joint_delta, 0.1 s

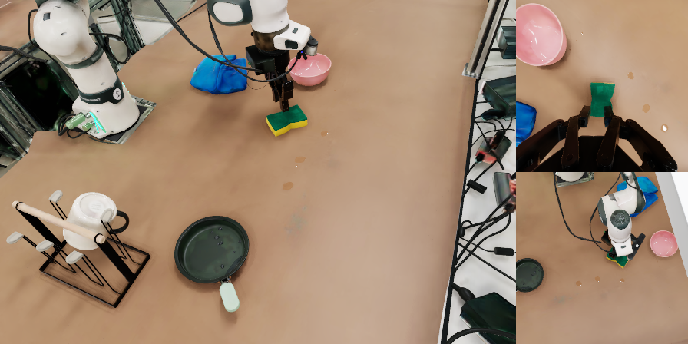R joints 35 14 -21 -132 11 146 -41, 514 137 81, 0 2 -100, 75 -66 -1, 27. Camera 867 -608 730, -35 56 -75, 91 41 -13

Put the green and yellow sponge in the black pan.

R538597479648415330615514
